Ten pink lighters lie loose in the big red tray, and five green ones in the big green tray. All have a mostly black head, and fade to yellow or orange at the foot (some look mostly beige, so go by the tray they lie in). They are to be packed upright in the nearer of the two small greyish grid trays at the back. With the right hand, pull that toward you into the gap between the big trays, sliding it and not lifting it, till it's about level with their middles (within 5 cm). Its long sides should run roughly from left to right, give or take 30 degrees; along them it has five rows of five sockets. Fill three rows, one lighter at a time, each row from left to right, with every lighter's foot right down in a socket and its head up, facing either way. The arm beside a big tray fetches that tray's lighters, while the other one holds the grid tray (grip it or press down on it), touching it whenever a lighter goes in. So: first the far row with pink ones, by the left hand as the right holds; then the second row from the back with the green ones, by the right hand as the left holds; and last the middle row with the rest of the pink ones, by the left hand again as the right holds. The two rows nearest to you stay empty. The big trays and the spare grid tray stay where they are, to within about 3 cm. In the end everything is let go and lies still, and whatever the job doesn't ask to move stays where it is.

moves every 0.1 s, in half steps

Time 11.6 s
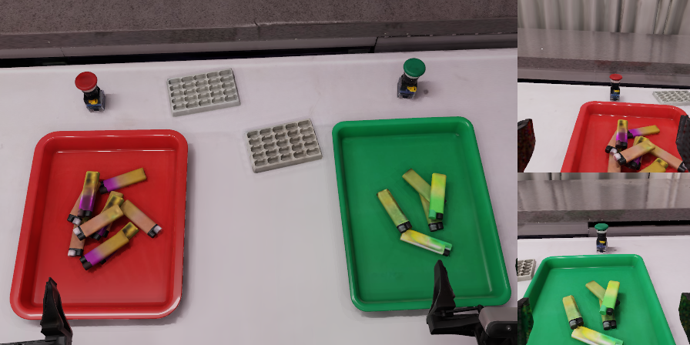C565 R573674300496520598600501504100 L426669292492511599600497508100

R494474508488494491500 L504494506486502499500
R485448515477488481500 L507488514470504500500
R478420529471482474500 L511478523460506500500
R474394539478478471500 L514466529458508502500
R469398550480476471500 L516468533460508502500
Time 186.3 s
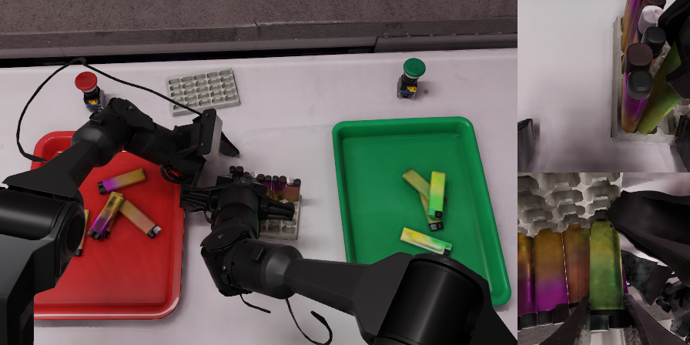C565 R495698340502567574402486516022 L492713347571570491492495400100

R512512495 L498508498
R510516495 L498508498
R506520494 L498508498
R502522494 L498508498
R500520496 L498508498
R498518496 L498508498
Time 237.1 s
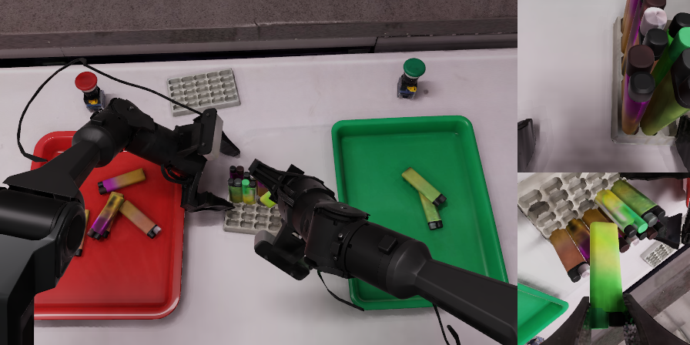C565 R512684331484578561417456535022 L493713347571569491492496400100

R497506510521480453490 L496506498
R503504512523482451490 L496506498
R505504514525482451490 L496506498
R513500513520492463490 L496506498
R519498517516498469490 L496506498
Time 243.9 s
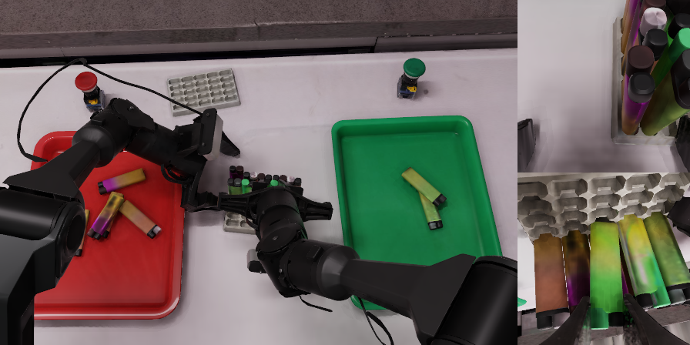C565 R507698337493570571401484506022 L493713347571569491492496400100

R498512500 L496506498
R498514500 L496506498
R498514498 L496506496
R498512498 L496506498
R498512498 L496506498
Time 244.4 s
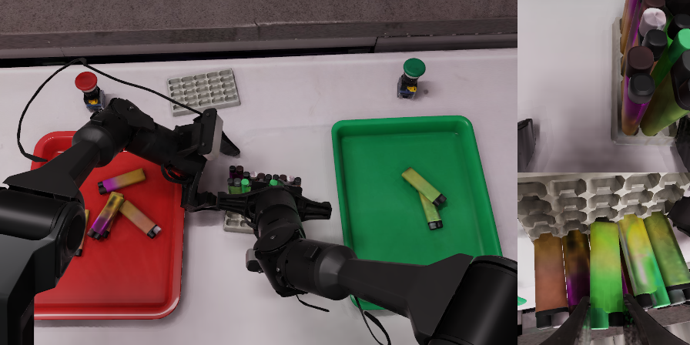C565 R506698337494570572401485506022 L493713347571569491492496400100

R498512498 L496506496
R498512498 L496506496
R498512498 L496508496
R498512498 L496506498
R498512496 L496506496
R498512496 L496506496
R500512496 L496506496
R502506496 L496506496
R504498496 L496506496
R506496494 L496508496
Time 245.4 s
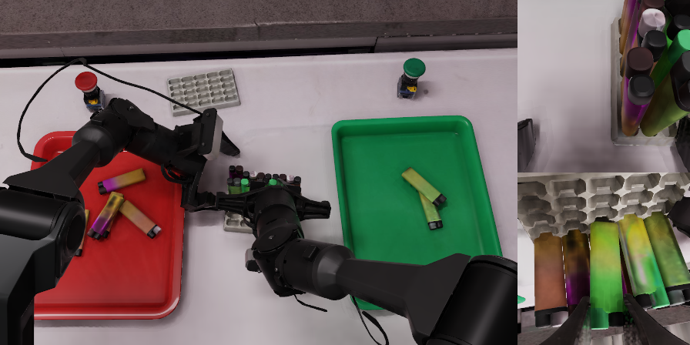C565 R506698338495569572401486506022 L493713347571569491492496400100

R510494495 L496508496
R512496495 L496506496
R514498495 L496506496
R514500495 L496506496
R514502495 L496508496
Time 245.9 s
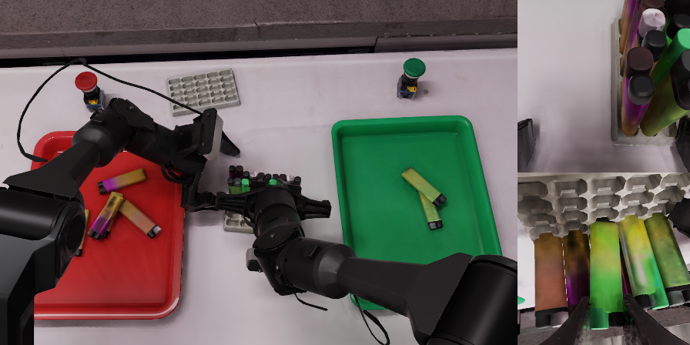C565 R506698338494570571401487505022 L493713347571569491492496400100

R512506495 L496506496
R508508494 L496506496
R504510494 L496506496
R502514494 L496508496
R500512496 L496508496
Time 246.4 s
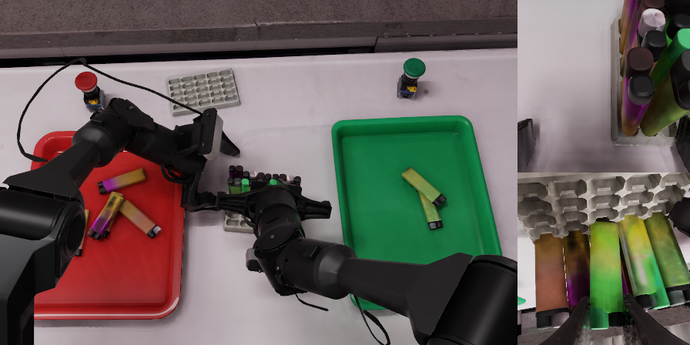C565 R506698338494570571401486506022 L493713347571569491492496400100

R500510498 L496506496
R500510498 L496506496
R500510498 L496506496
R500510498 L496506496
R500510496 L496506496
R500510496 L496508496
R500510496 L496506496
R500510498 L496506496
R502510498 L496508496
R502510498 L496506496
R500510498 L496506496
R500510496 L496506496
R500510496 L496506496
R500510496 L496506496
R500502498 L496508496
R500494498 L496506496
R500488498 L496506496
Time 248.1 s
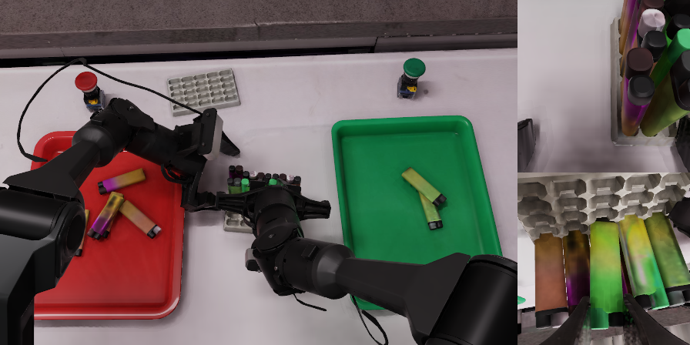C565 R506698338495570571401487506022 L493713347571569491492496400100

R500484498 L496506496
R502478498 L496508496
R502472498 L496508496
R502474496 L496506496
R504476496 L496506496
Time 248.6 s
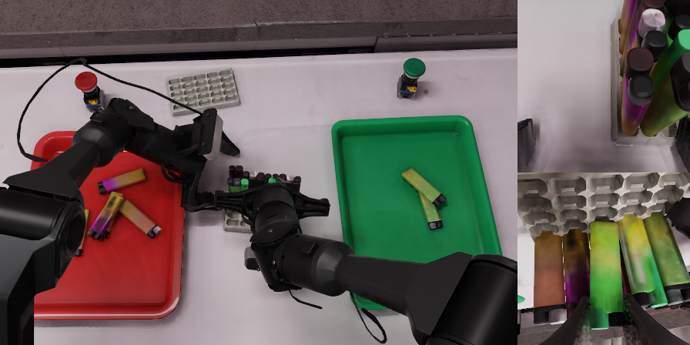C565 R506698338496571570401488506022 L493713347571569491492496400100

R504476498 L496506496
R502476498 L496506496
R504478498 L496508496
R504478498 L496506496
R502482500 L496506496
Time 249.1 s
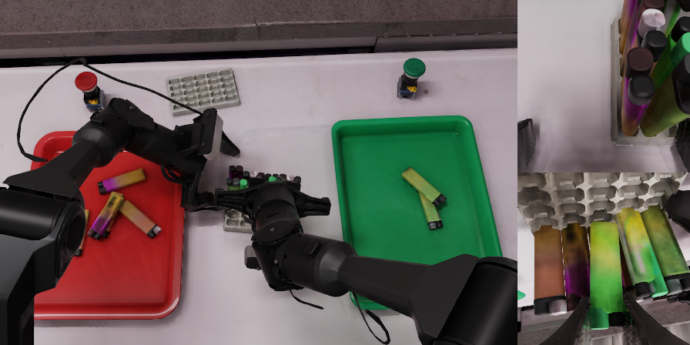C565 R506696338495571570401487506022 L493713347571569491492496400100

R502490498 L496506496
R504496498 L496506496
L496508496
L496506496
R504504500 L496506496
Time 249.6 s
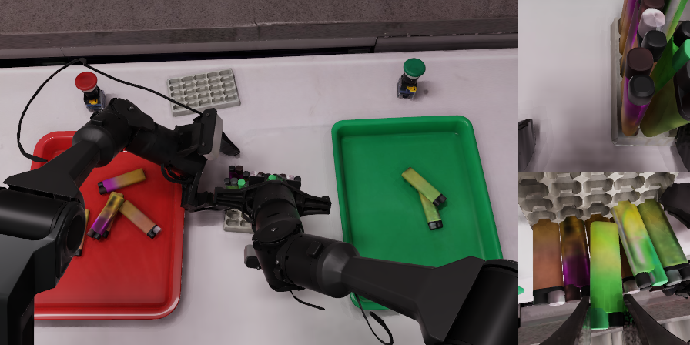C565 R506694338495570571401486506022 L493713347571569491492496400100

R504504500 L496506496
R502504500 L496506496
R502504500 L496508496
L496506496
L496506496
L496506496
L496506496
L496508496
R502508500500496502490 L496506496
R504512500502492504490 L496506496
R500516500502488506490 L496506496
R498510504502490508490 L496508496
R496500504502494508490 L496506496
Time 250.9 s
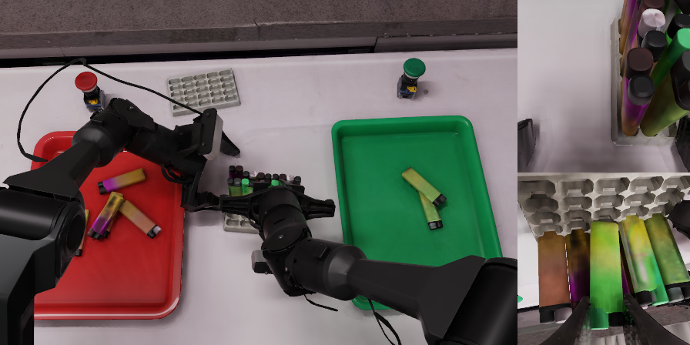C565 R507697337491570571401486501022 L493713347571569491492496400100

R496496504502496506490 L496506496
R498496502 L496506496
R498496502 L496508496
R500496502 L496506496
R500496502 L496506496
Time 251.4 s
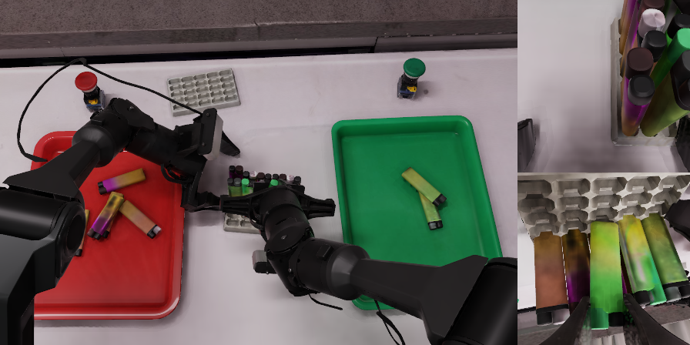C565 R507697337488570571401484500022 L493713347571569491492496400100

L496506496
L496508496
L496506496
L496506496
L496506496
L496506496
L496508496
R500502502 L496508496
R498504504 L496506496
R500506504 L496506496
R500508504 L496506496
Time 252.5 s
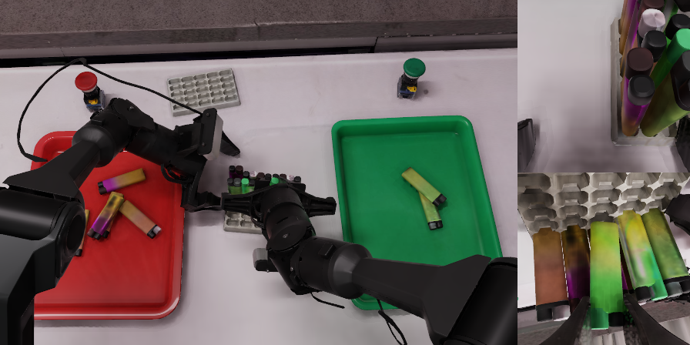C565 R507697338488569571401483500022 L493713347571569491492496400100

R502510502 L496508496
R506510500 L496506496
R510510499 L496506496
R512510497 L496506496
R508508498 L496506496
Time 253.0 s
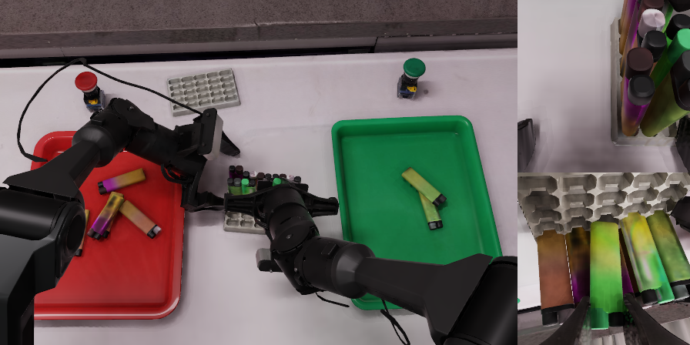C565 R508698338487569571401483499022 L493713347571569491492496400100

R508508498 L496506496
R506506500 L496506496
R506506500 L496508496
R506506500 L496506496
R506506500 L496506496
R506506500 L496506496
R506506500 L496506496
R506506500 L496506496
R506506500 L496506496
R506506500 L496508496
R506504500 L496506496
R506504500 L496506496
R504504500 L496508496
R504504500 L496506496
R504504500 L496506496
R504504500 L496506496
R504504500 L496506496
R504504500 L496506496
R504504500 L496508496
R504502500 L496506496
R504502500 L496506496
R502502500 L494506496
L496506496
L496506496
L496508496
R498500500 L496506496
R494498502 L496506496
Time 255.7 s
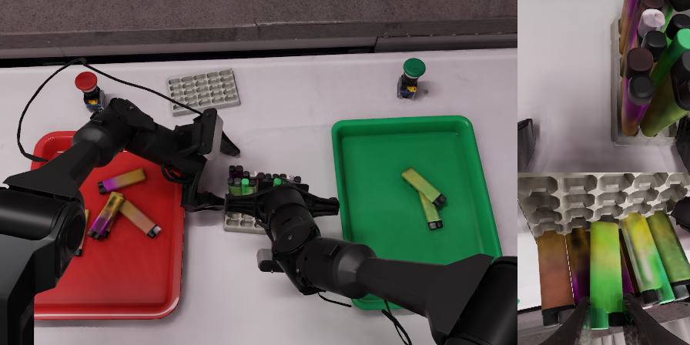C565 R508698338487569571402482499022 L493713347571569491492496400100

R492498502 L494508496
R490498503 L494508496
R488498503 L496506496
R486500503 L496506496
R488500503 L494508496
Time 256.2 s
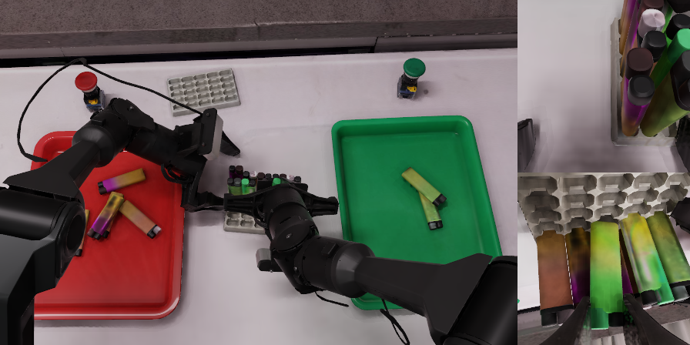C565 R508698338487570571401483499022 L493713347571569491492496400100

R488502503 L494508496
R490500501 L496506496
R490496501 L494506496
R490496501 L494506498
R490494501 L494506498
R490494501 L496506498
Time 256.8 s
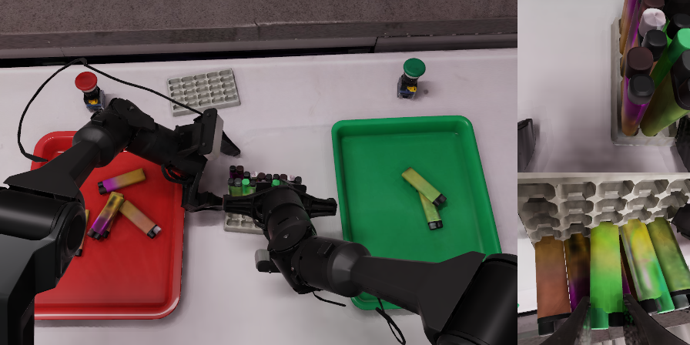C565 R507699338488570570401484499022 L493713347571569491492496400100

R492492502 L496506498
R492492502 L494506498
R492492504 L496506498
R492492504 L496506498
R494492502 L496506498
R494492502 L494506498
R494492502 L494506498
R494492502 L494506498
R494492502 L496506498
R496494502 L496506498
R496494502 L494506498
R496494502 L494506498
R496494502 L494506498
R496494502 L496506498
R496494502 L496506498
R496496502 L494506498
R496496502 L494506498
R496496502 L496506498
R496496500 L496506498
R498496500 L494506498
L496506498
L496506498
L496506498
L494506498
L494506498
R500502500 L496506498
R500506500 L496506498
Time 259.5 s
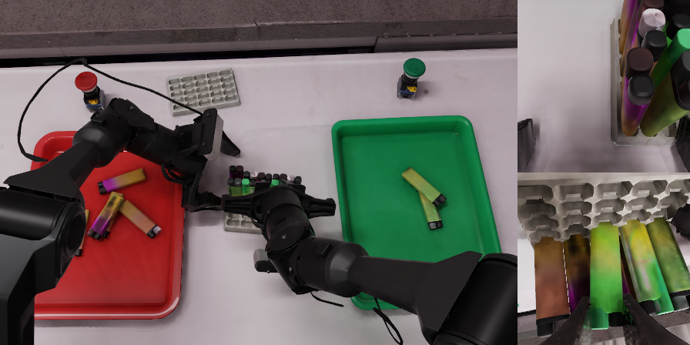C565 R507699338489570571401484500022 L493713347571569491492496400100

R502510500 L494506498
R502512498 L496506498
R502510498 L496506496
R500508498 L496506496
R500508498 L496506496
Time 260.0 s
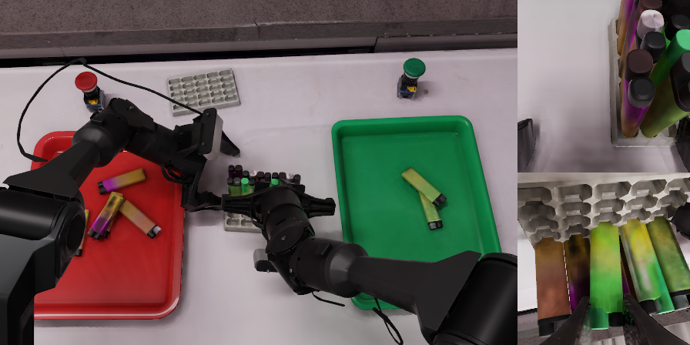C565 R507699338488569571401484499022 L493713347571569491492496400100

R500508498 L496506496
R502508498 L496506496
R502508498 L496506496
R500508498 L496506496
R502508498 L496506496
R502508498 L496506496
R500508498 L496506496
R500508498 L496506496
R500506498 L496506496
R500506498 L496506496
R500506498 L496506496
R500506498 L496506496
R500506498 L496506496
R500506498 L496506496
R500504498 L496506496
R500504498 L496506496
R500504498 L496506496
R500504498 L496506496
R500504498 L496506496
R500504498 L496506496
R500504498 L496506496
L496506496
L496506496
L496506496
L496506496
R500502498498500500514 L496506496
R500502498498500500509 L496506496
L496506496
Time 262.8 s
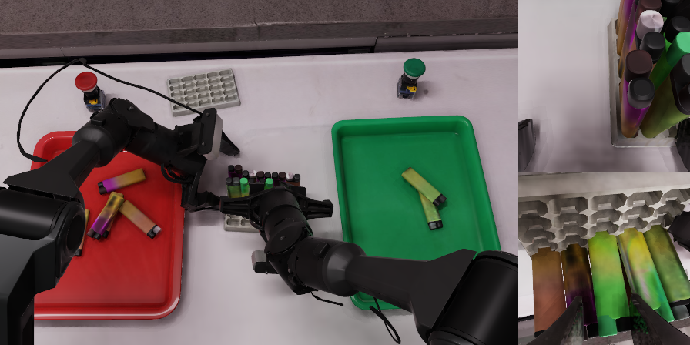C565 R506701338487570570402483499031 L493713347571569492492496400100

R506492502 L496506496
R506490502 L496506496
R506490502 L496506496
R506490502 L496506496
R506480494 L496506496
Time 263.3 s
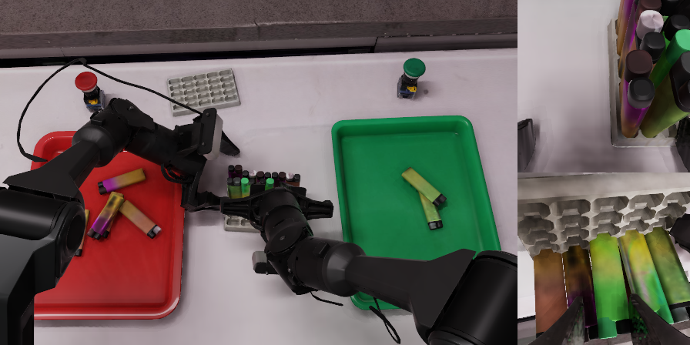C565 R506701338488570570401483499030 L493713347571569492492496400100

R503472486 L496506496
R503464476 L496506496
R504464466 L496506496
R506462456 L496506496
R511464451 L496506496
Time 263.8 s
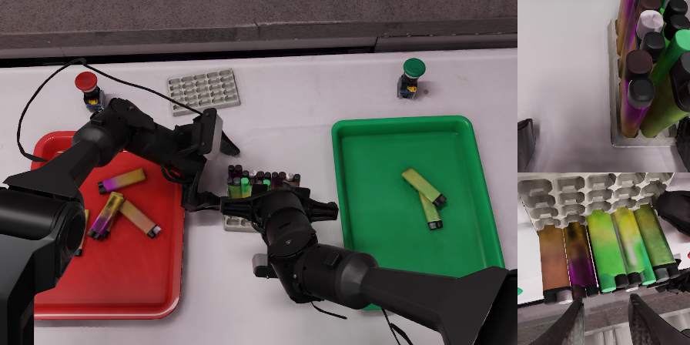C565 R507692333488569571402482501030 L493713347571569492492496400100

R516470457495502512500 L496506496
R522478467493504526500 L496506496
R525488479490508538500 L496506496
R527496485486512545500 L496506496
R529500490486514545500 L496506496
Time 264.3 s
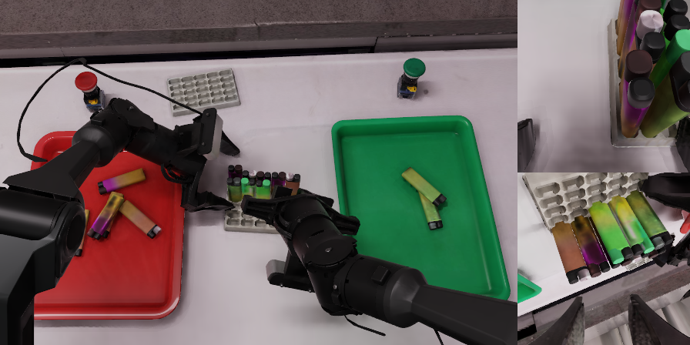C565 R513686329480569570408463510030 L493713347571569492492496400100

R530502492484514545500 L496506496
R536506492482516545500 L496506496
R538508492482518543500 L496506496
R540512492480520543500 L496506496
R542514492480520543500 L496506496
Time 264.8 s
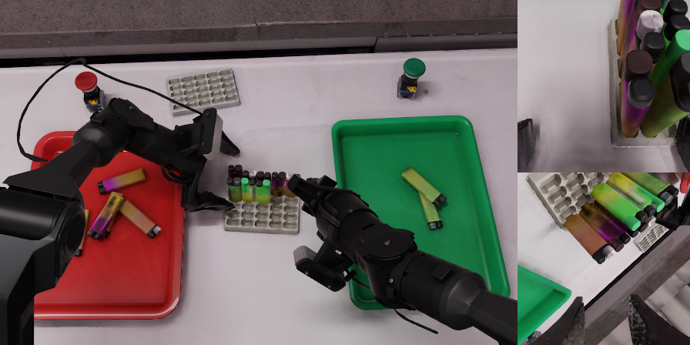C565 R524684330472567569425440528030 L493713347571569492492496400100

R545516490478522541500 L496506496
R545518490476524541500 L496506496
R545520490476524541500 L496506496
R545522490476528543500 L496506496
R543524490476528545500 L496506496
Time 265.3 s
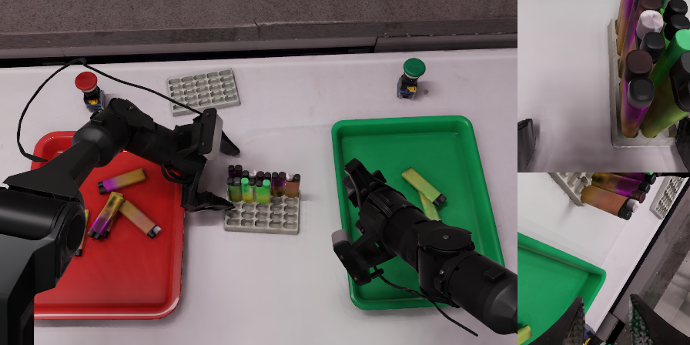C565 R537685330471567569448429548030 L493713347571569492492496400100

R541524490476530545500 L496506496
R538524492478530545500 L496506496
R536524492478528545500 L496506496
R535524490478528545500 L496506496
R533524490477528547500 L496506496
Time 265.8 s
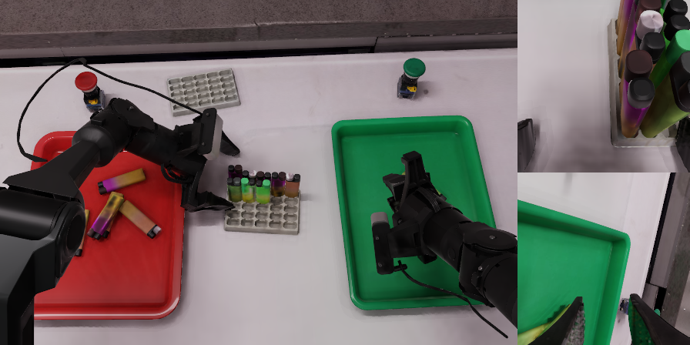C565 R551687331473567569480426564030 L493713347571569492492496400100

R531526490477530547500 L496506496
R530526492477530549500 L496506496
R528528492477530549500 L496506496
R524528493475528551500 L496506496
R520532493475528553500 L496506496
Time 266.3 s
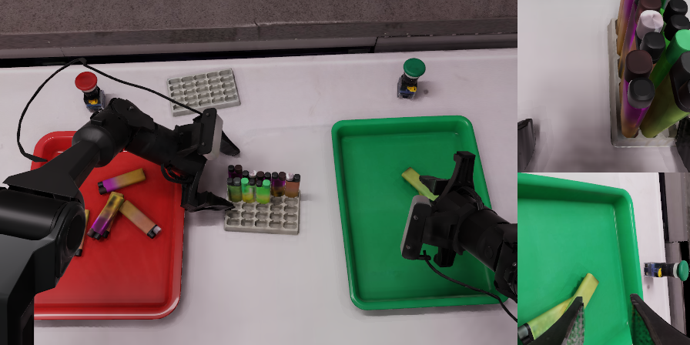C565 R563689332475567570512431571030 L493713347571569492492496400100

R518534493475528555500 L496506496
R516532495475528555500 L496506496
R514530497477528557500 L496506496
R512528499477528559500 L496506496
R510524503481526559500 L496506496
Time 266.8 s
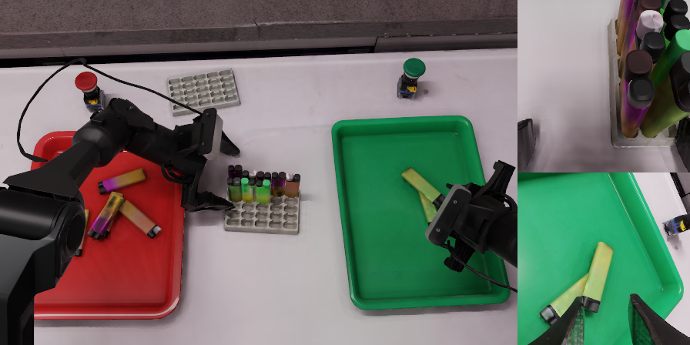C565 R573694331474570566544447573030 L493713347571569492492496400100

R506520504481526561500 L496506496
R504518506483526563500 L496506496
R500516508482524565500 L496506496
R496514508485522563500 L496506496
R484506507489514551500 L496506496
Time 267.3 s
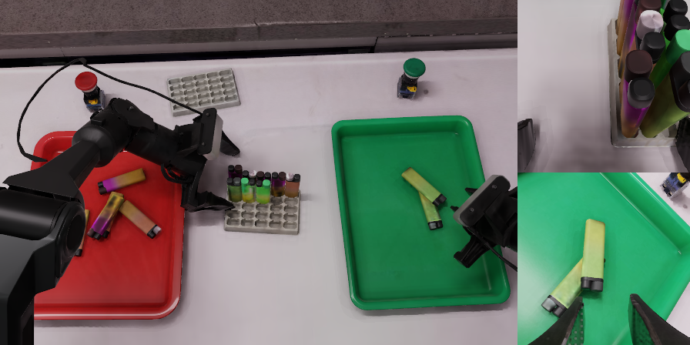C565 R580699331468570564568470567030 L493713347571569492492496400100

R480504507489512551500 L496506496
R480502507491512554500 L496506496
R478502507491512554500 L496506496
R475502509491510552500 L496506496
R473502511491508550500 L496506496
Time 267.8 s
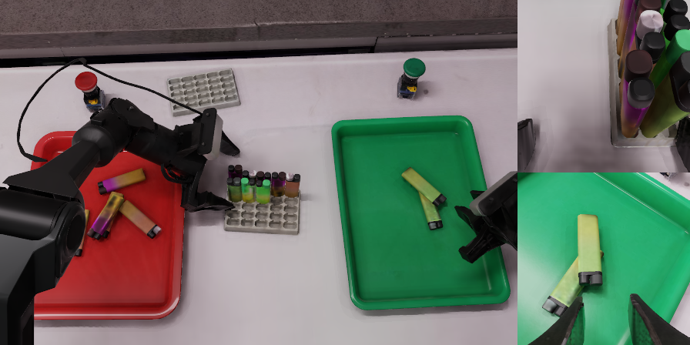C565 R582701331463569562577486562030 L493713347571569492492496400100

R471504510491506550500 L496506496
R472500508493506548500 L496506496
R468494508498504540500 L496506496
R468488506502502532500 L496506496
R466486506504500528500 L496506496
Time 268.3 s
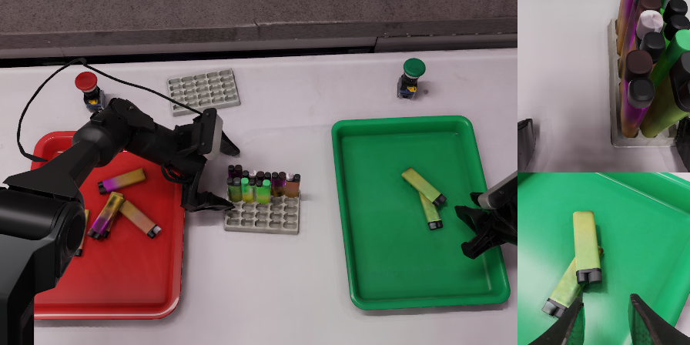C565 R583704332457568559581499559030 L493713347571569492492496400100

R466484506504500528500 L496506496
R466484506504500528500 L496506496
R466484506504500528500 L496506496
R470484506505500524500 L496506496
R476484505503500518500 L496506496
R482486503503498514500 L496506496
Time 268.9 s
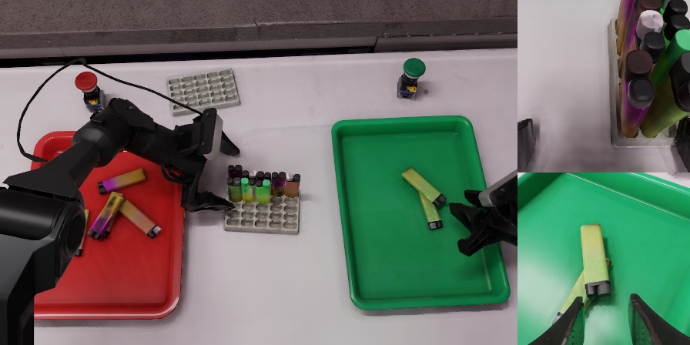C565 R580703333452563561581506559030 L493713347571569492492496400100

R486492499502498508500 L496506496
R492496500 L496506496
R496498500 L496506496
L496506496
L496506496
R489510509500494494504 L496506496
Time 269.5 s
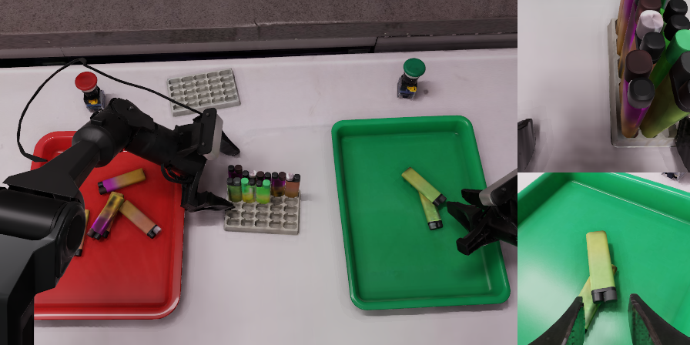C565 R579702333450562561581508559031 L493713347571569492492496400100

R481518519501488486500 L496506496
R479528523501486480500 L496506496
R489530523501490478500 L496506496
R495528522501492480500 L496506496
R501520516501496486500 L496506496
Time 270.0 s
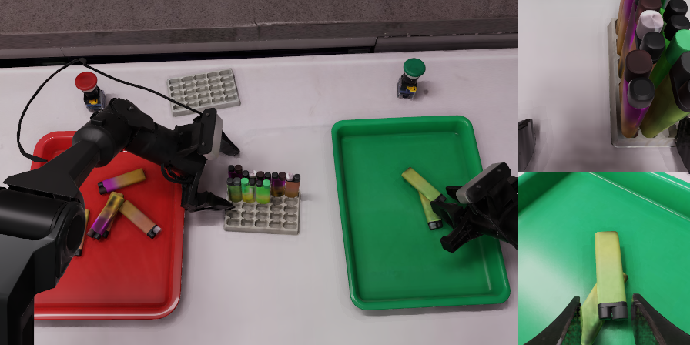C565 R574707336451566557576502564034 L493713347571569492492496400100

R503516512501496490500 L496506496
R503516510498496492500 L496506496
R503518510498496492500 L496506496
R503518510498496492500 L496506496
R503518510498496494500 L496506496
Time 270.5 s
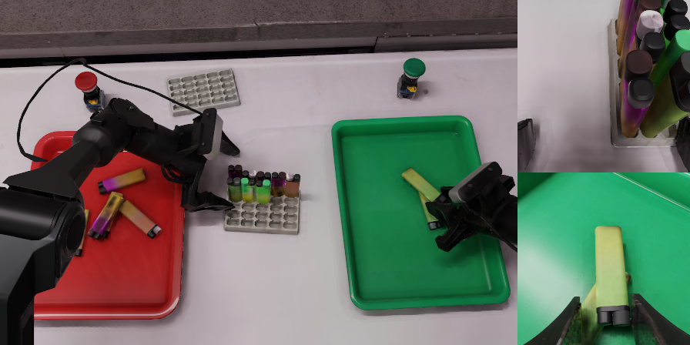C565 R574711337451568555575502566034 L493713347571569492492496400100

R506514508498498494500 L496506496
R506508508500498494500 L496506496
R506504506500498494500 L496506496
R506500506500498494500 L496506496
R506500504500498494500 L496506496
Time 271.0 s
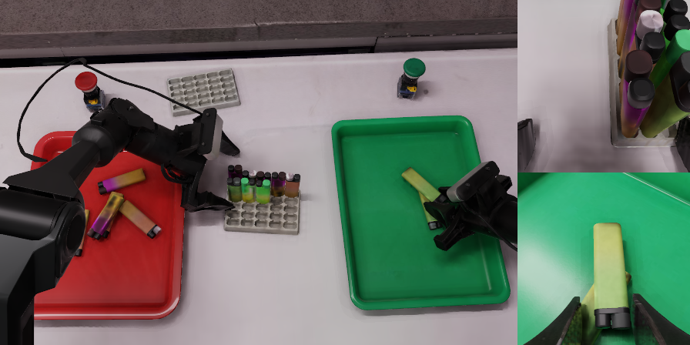C565 R574712338450568554575503566034 L493713347571569491492496400100

R506500504500498494500 L496506496
R506500502500498494500 L496506496
R504500500 L496506496
L496506496
L496506496
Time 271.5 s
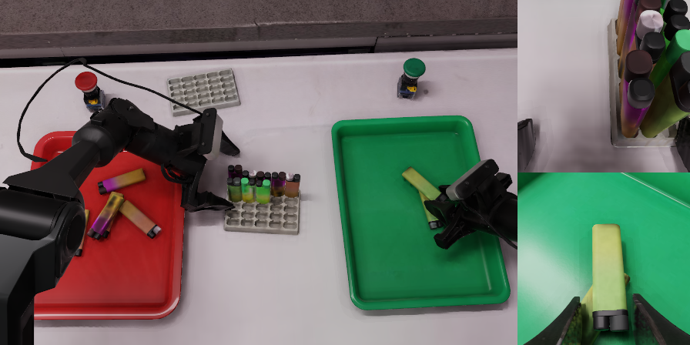C565 R574712338451569554575502566034 L493713347571569491492496400100

R504500498 L496506496
L496506496
L496506496
L496506496
L496506496
R500498500 L496506496
R500496500 L496506496
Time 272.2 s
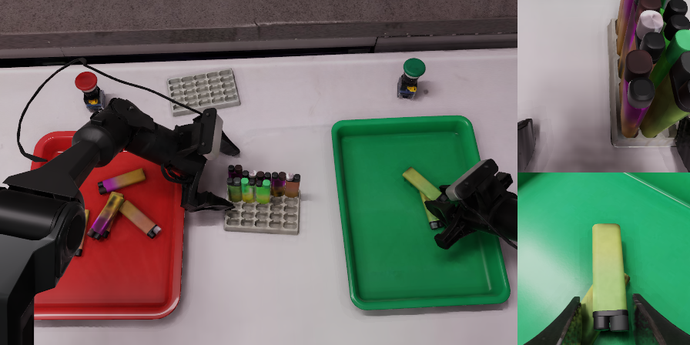C565 R574712338452569553574501567034 L493713347571569491492496400100

L496506496
L496506496
L496506496
R498496502 L496506496
L496506496
L496506496
L496506496
L496506496
L496506496
L496506496
L496506496
L496506496
L496506496
R498500500502500500493 L496506496
R498500500502500500493 L496506496
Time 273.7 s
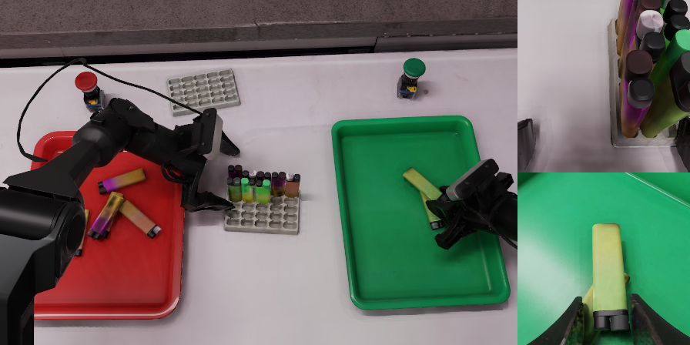C565 R574712338452570553574500567029 L493713347571569491492496400100

R498500500502500500486 L496506496
R498500500500500502486 L496506496
R498500498500500502487 L496506496
R498500498500500502488 L496506496
R498502498500500500493 L496506496
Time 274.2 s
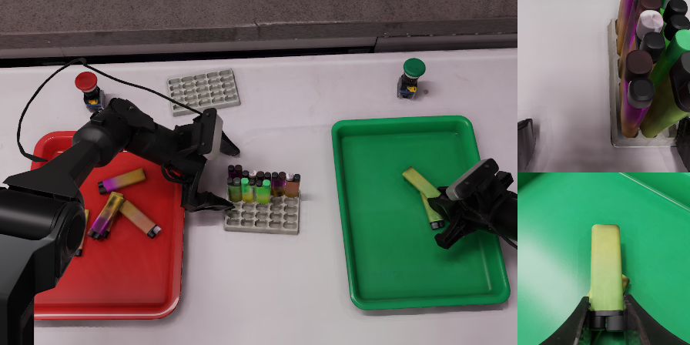C565 R574711338452569554574500567022 L493713347571569491492496400100

R500502498500500500493 L496506496
R500486498498500500493 L496506496
R500470498 L496506496
R496458498507496488490 L496506496
R492454500517488475490 L496506496
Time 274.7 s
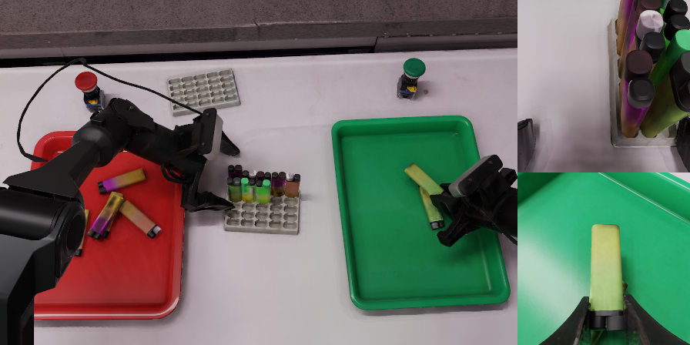C565 R574706338453569555574497567022 L493713347571569491492496400100

R490462501522482465490 L496506496
R490474497522482459490 L496506496
R490480499520482457490 L496506496
R490480501520482457490 L496506496
R486480501520482459490 L496506496
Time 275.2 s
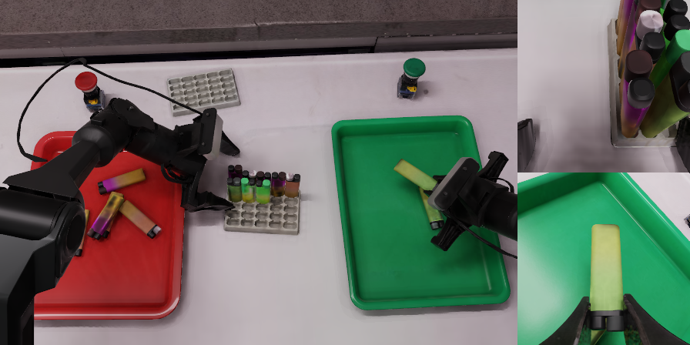C565 R569699338461570559557468576022 L493713347571569491492496400100

R486480501520480459490 L496506496
R484482501520480459490 L496506496
R482482501520480459490 L496506496
R480484501518480459490 L496506496
R478484501518478459490 L496506496
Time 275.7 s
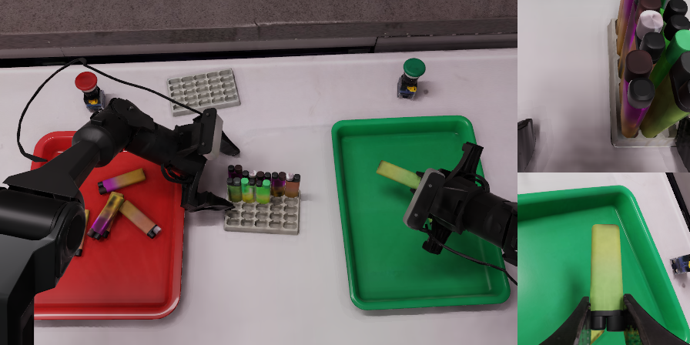C565 R561694337466569564531445577022 L493713347571569491492496400100

R478484501518478459490 L496506496
R476484501518478459490 L496506496
R476484501518478459490 L496506496
R474486501518478459490 L496506496
R474486501516476459490 L496506496
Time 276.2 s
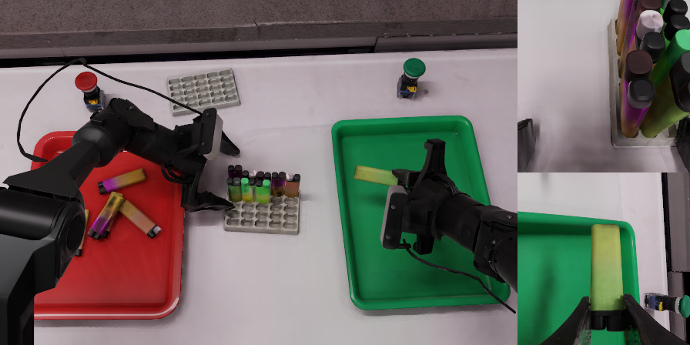C565 R552690336468568566500430571022 L493713347571569491492496400100

R472488500516476457490 L496506496
R470488500516476457490 L496506496
R470484504518474455490 L496506496
R470482508518476457490 L496506496
R469480512520476457490 L496506496
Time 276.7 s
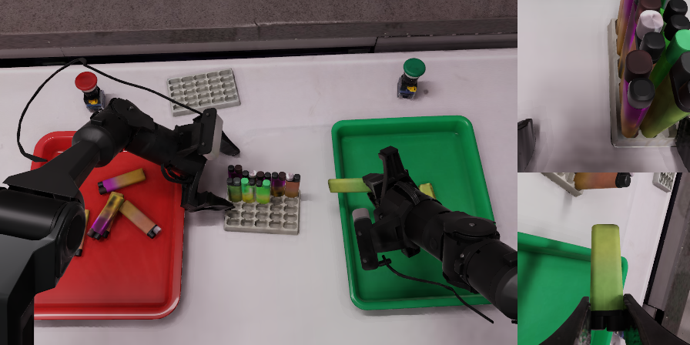C565 R542688333468568566469427561022 L493713347571569491492496400100

R467480514522474455490 L496506496
R467480514523474453490 L496506496
R469482516523474451490 L496506496
R471486516523476451490 L496506496
R473492519521480449490 L496506496
